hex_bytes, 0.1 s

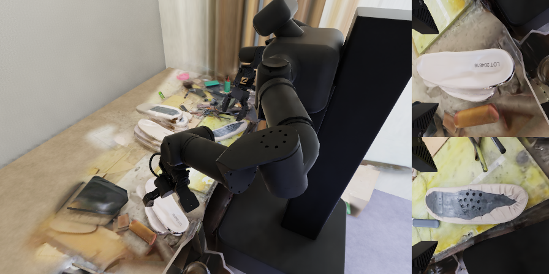R 123 708 1033, -36 90 -25, 56 0 -83, 108. L -150 695 520, -24 91 35, -82 0 -57, 108. Camera 806, 0 63 78, 100 0 0

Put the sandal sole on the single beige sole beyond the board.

85A7FF89E7FC807802000800800800800800800000
